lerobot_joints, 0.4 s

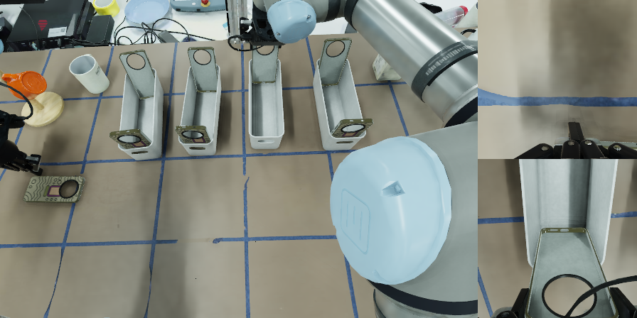R joints 102 -41 51 -115 -94 193, 827 -75 150, 25 0 -97, 3 100 1, 78. L joints -53 -115 -110 -45 90 37, 519 603 17, -1 0 -100, 1 -100 0, 0. Camera 224 -14 693, 42 4 -91, -2 -100 -5
{"right_j1.pos": 102.3, "right_j2.pos": -41.3, "right_j3.pos": 51.1, "right_j4.pos": -115.2, "right_j5.pos": -93.7, "right_j6.pos": 193.0, "right_grip.pos": 89, "left_j1.pos": -52.8, "left_j2.pos": -114.7, "left_j3.pos": -109.9, "left_j4.pos": -45.3, "left_j5.pos": 89.6, "left_j6.pos": 37.1, "left_grip.pos": 0}

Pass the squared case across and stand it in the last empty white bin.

{"right_j1.pos": 102.3, "right_j2.pos": -41.2, "right_j3.pos": 51.7, "right_j4.pos": -116.0, "right_j5.pos": -93.7, "right_j6.pos": 193.0, "right_grip.pos": 100, "left_j1.pos": -46.6, "left_j2.pos": -107.7, "left_j3.pos": -121.1, "left_j4.pos": -41.0, "left_j5.pos": 89.5, "left_j6.pos": 43.3, "left_grip.pos": 0}
